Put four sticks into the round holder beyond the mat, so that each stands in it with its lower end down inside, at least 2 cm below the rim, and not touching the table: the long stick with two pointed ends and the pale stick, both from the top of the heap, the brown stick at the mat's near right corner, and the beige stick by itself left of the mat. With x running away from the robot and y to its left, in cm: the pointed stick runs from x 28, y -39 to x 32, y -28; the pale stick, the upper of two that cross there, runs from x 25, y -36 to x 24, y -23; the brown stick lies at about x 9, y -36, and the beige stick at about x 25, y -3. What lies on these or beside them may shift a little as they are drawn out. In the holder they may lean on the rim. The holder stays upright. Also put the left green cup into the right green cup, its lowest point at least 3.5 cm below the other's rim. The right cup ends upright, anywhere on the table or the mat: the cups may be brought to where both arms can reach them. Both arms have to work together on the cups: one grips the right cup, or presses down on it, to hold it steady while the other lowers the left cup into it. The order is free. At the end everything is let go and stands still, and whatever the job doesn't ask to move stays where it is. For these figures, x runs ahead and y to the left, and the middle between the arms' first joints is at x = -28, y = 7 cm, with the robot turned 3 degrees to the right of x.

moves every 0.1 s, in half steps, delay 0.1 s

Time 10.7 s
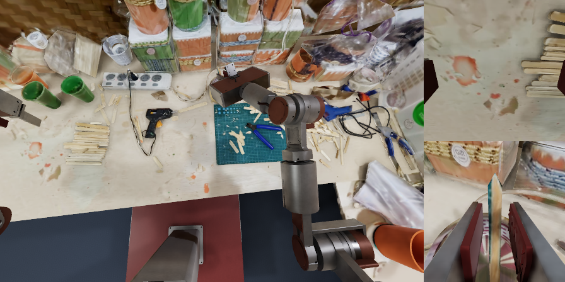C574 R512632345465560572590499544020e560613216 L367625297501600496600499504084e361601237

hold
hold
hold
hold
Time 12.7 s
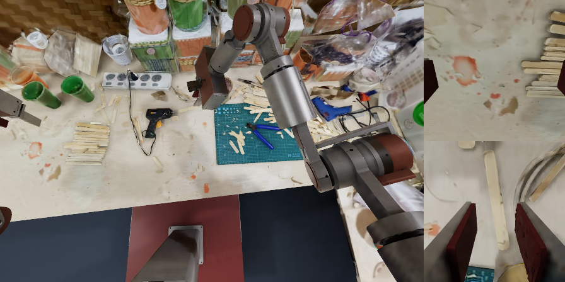C574 R490641323466594493477498597027e557585259 L367625297501600496600499504084e361601237

R490498503501494497500
hold
hold
hold
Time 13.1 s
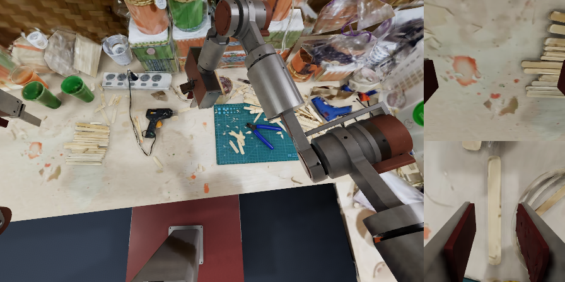C574 R487642323470595490468499595028e551579262 L367625297501600496600499504084e361601237

hold
R488514495505500481500
R476528491512498461500
R471532489514496460500
R474532492512496465500
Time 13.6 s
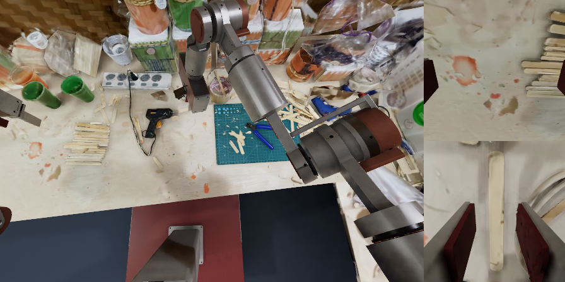C574 R484647322488599495467500595028e544576262 L367625297501600496600499504084e361601237

R485526495507498480500
R492518498
R500514500
R500510500
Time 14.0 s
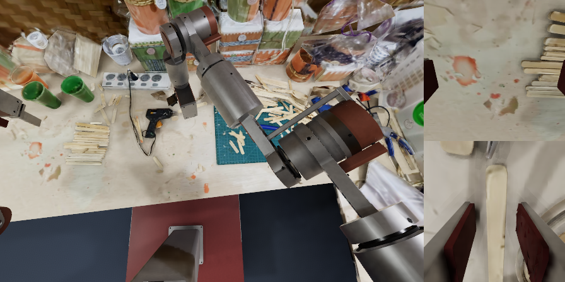C574 R482652321500600500467500594028e535573261 L367625297501600496600499504084e361601237

R500506500500500500495
R500502500501500502495
R500500500501500502491
R500502500500500500491
